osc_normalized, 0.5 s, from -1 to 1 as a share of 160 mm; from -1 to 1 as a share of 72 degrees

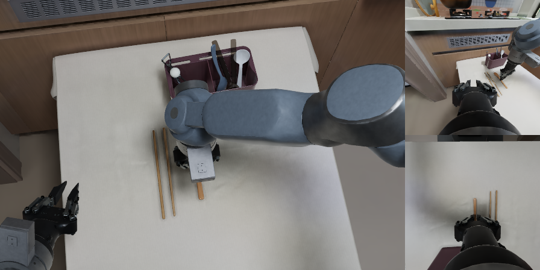R 449 24 14, 0 0 -100, 0 100 0, 9. L 399 264 175, 73 -23 -65, -30 -95 0, 22. Camera 106 60 1154, 34 -5 -94, -14 -99 0

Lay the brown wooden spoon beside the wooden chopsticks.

[-0.001, -0.001, -0.002, 0.000, -0.002, 0.000, 0.58, 0.000, 0.000, 0.000, 0.000, 0.000, 0.000, 0.57]
